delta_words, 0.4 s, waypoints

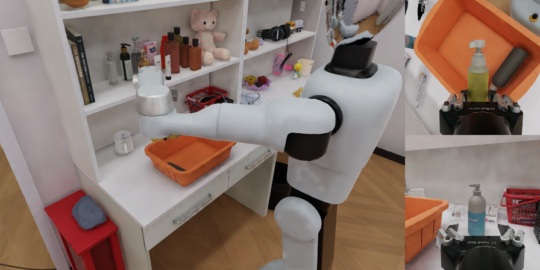R 116 750 1350, -89 18 41, 41 0 91, 84. L -156 646 1045, 11 95 30, -3 30 -95, 41. Camera 835, 0 53 85, 100 0 0

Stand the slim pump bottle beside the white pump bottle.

R tipaway 0 open 1 L left 33 up 57 near 7 tipaway 13 ccw 18 tipright 14 close 24
